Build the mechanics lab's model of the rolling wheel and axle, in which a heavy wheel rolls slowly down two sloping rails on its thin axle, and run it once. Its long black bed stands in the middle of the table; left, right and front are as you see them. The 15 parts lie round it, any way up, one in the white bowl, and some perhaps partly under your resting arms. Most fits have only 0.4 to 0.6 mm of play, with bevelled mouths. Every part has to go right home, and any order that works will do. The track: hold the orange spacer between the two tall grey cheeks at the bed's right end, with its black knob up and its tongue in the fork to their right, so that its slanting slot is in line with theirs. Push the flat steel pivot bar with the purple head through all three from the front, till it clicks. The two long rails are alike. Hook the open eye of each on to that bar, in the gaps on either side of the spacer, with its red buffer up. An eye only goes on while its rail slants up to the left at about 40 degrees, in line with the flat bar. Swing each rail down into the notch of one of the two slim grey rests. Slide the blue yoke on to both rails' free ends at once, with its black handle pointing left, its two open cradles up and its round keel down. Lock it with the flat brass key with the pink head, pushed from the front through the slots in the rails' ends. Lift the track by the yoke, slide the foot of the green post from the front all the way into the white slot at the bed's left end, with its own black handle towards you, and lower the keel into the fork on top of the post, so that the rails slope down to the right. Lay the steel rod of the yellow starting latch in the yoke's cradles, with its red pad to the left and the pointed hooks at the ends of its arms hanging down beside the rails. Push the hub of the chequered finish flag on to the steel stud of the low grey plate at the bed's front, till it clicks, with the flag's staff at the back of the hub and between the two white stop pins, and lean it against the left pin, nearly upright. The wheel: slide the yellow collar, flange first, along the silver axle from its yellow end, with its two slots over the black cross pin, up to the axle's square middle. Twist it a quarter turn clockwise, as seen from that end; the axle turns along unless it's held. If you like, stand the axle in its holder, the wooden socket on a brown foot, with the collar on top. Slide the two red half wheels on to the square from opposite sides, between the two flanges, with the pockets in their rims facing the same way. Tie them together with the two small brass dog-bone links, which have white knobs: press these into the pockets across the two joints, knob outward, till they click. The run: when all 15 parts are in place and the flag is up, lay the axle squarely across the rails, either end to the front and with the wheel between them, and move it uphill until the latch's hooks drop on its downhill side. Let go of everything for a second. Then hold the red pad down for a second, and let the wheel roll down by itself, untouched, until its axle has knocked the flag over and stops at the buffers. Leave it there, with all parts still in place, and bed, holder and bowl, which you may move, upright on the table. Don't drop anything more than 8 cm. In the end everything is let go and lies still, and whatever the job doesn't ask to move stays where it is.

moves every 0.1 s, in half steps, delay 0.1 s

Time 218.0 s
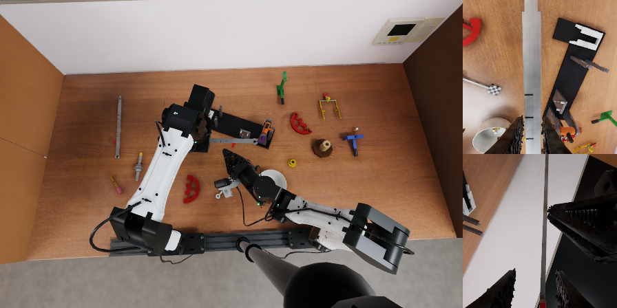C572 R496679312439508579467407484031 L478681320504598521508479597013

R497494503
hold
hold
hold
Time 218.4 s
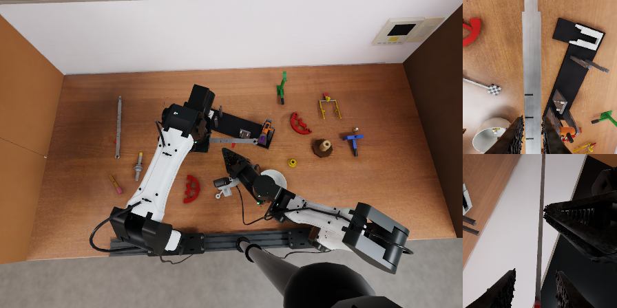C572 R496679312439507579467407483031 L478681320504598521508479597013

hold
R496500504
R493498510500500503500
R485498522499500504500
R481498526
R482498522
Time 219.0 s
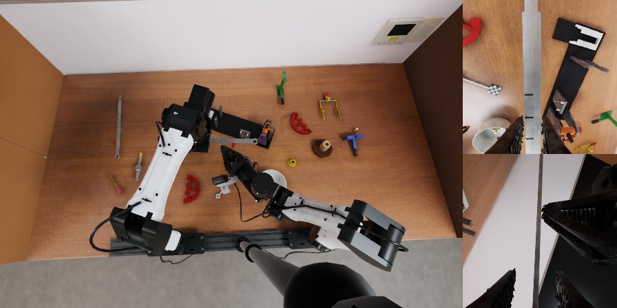C572 R493678316439506579468407483031 L478681320504598521508479597013

R485500516
R486502515
R486504515
R488502513
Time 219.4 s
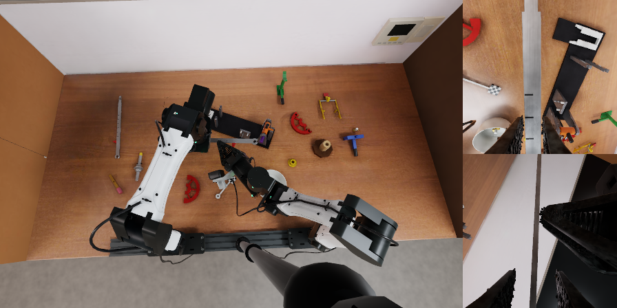C572 R491678318439506579468407483031 L478681320504598521508479597013

R489500512
R490500510
R489504512
R493504507
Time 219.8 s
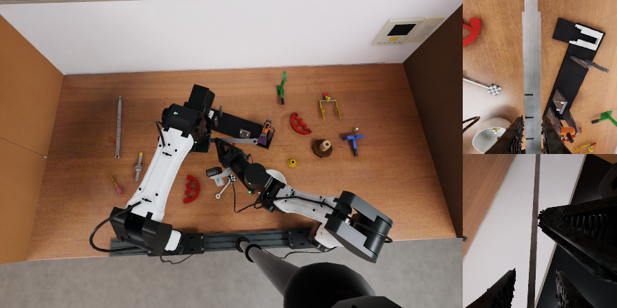C572 R489678321439506579468407483031 L478681320504598521508479597013

R497504503
hold
hold
hold
R500502500499502501469
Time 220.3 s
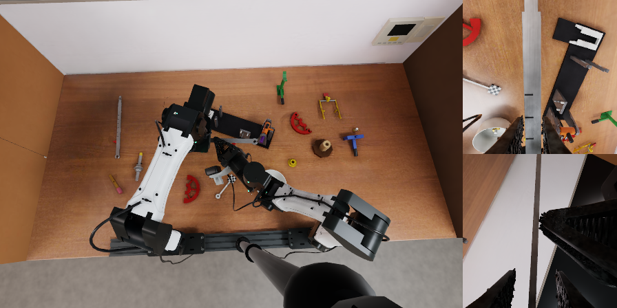C572 R489678321439506579468407483031 L478681320504598521508479597013

R500502500499502501469
R500502500499502501491
hold
hold
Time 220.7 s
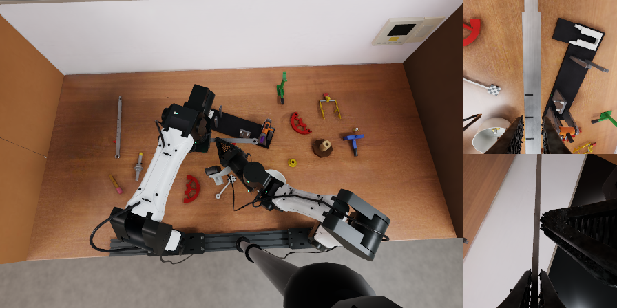C572 R489678321439506579469407483005 L478681320504598521508479597013

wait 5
L500502500499500499528
L500502500499500499528
L500502500500500500520
R501496501
R501496501
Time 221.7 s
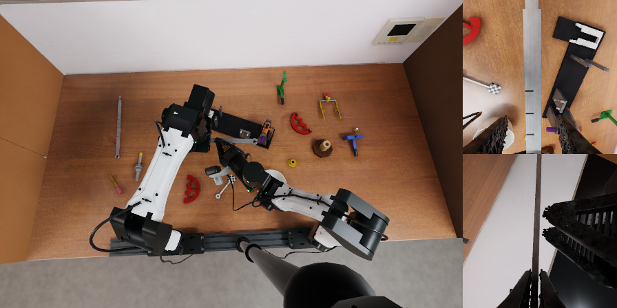C572 R489679321439507579469406484005 L479681320505598521508479597039

R500496500
R500496500
R500496500
R500496500
R500496500
R500496500
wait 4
L498490496504500498500
L497476492508500497500
R497498506496498507496 L481456482518514495500
R495498511490496513496 L465438478528528494500
R485500527477490527496 L446458482534560499500
R481506543464484538496 L430488492536586506500
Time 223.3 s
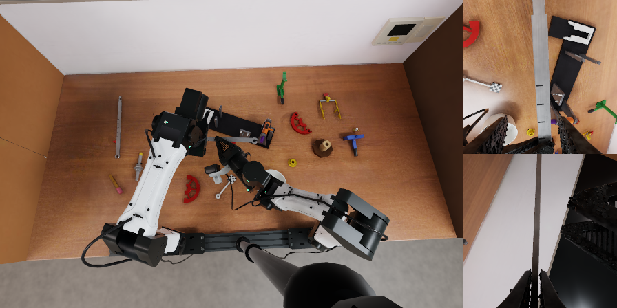C572 R489677323439505579474404486005 L474673317510594533516466593039

R477516553452478548496 L429518488534604519500
R475524553442472555496 L437526487536616526500
R476526552436468558496 L446520484545618531500
R476526549432466560496 L450514483552618535500
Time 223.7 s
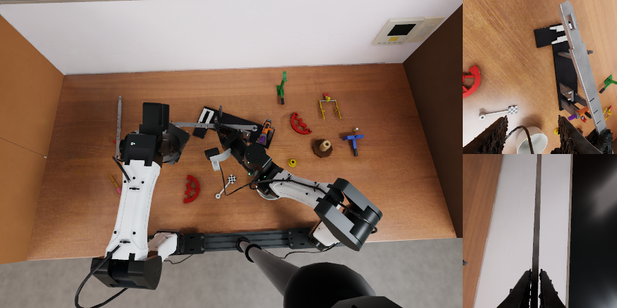C572 R488677337433505574504401511005 L459678315519588543563455564039

R481526546428466558496 L454514479558616544500
R487526543427466557496 L457514478561612549500
R497528541424466554496 L460514478562606556500
R502530541422466553496 L463512478564602561500
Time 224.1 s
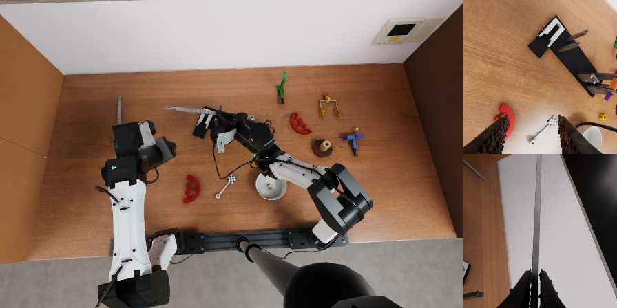C572 R489678348424506565529414543005 L449682311523579556592463514039

R510532539422466550496 L470510477561592561500
R514534535421466549496 L475508479558584561500
R518534528423468543496 L488504486547566550500
R519534521426468540496 L495500490535552539500
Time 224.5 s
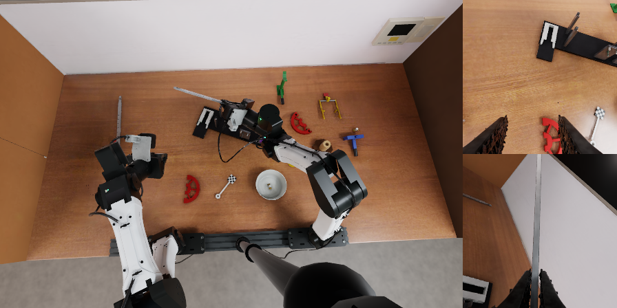C572 R493679357417506556541439568005 L443684308524572566597488477039

R520532514433470536496 L503496497523534522500
R520532511437472531496 L501494501516522512500
R520532508443476526496 L503494503511512505500
R521528507448478523496 L502494504509508503500
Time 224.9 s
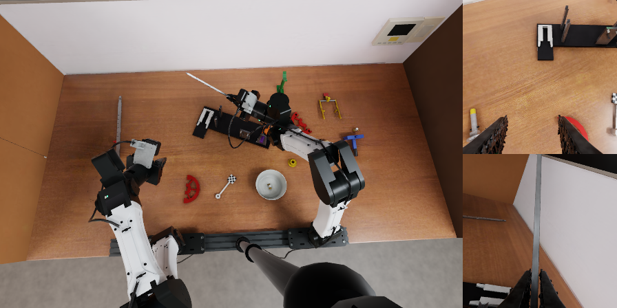C572 R499681362411505546543470585005 L443684307527569567593499464039

R521530504452478518496 L500494503507506501500
R523534502455480515496 L500494503506504500500
R523538499461482512496 L501496501
R523540497462484511496
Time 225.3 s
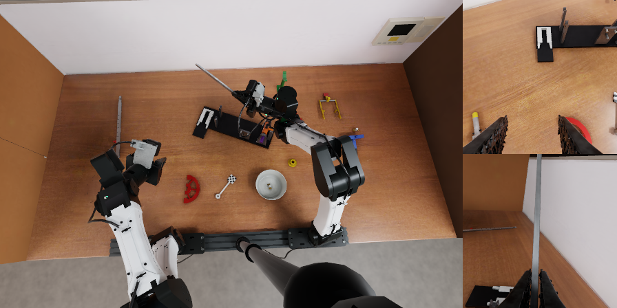C572 R503682365409505541540487591005 L443684307528568568593500462039

R522544491470486508496
R524546487479488505496
R519546483486490503496
R516550480487492499496
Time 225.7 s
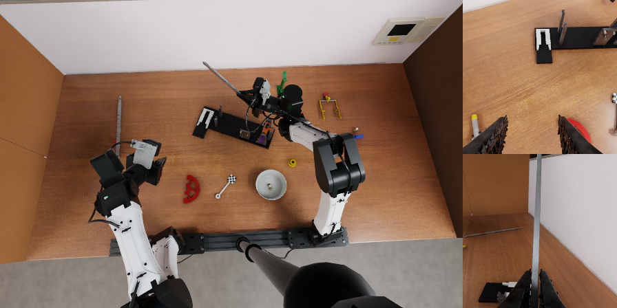C572 R507682365408503538538494592005 L444684307528567568592500462039

R512556478486492498496
R511558480486494498496
R507554481486494498496
R505552483486494498496
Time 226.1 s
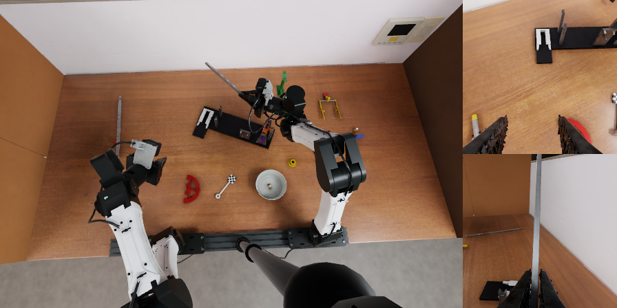C572 R508683365407503537537494593005 L444684307528567568592500462039

R505552483486494498496
R504550484486494498496
R505550486486496498496
R504542487489496497496
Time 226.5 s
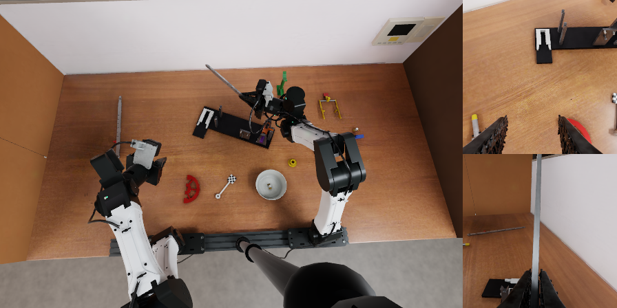C572 R508687364407505536536497593005 L444684307528567568592500462039

R503522491493498499496
R501506496
hold
hold
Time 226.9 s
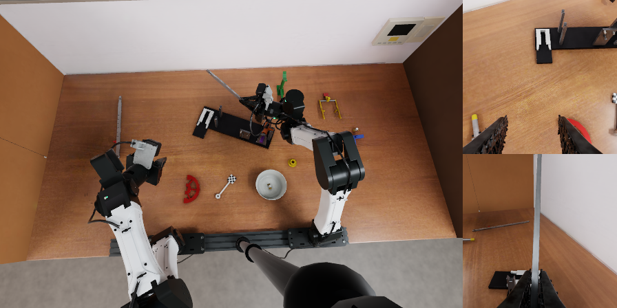C572 R508690363406507535535500594005 L444684307528567568592500462039

hold
R503502500
R504504498
R507506498
R510508498503500503496
R508508500
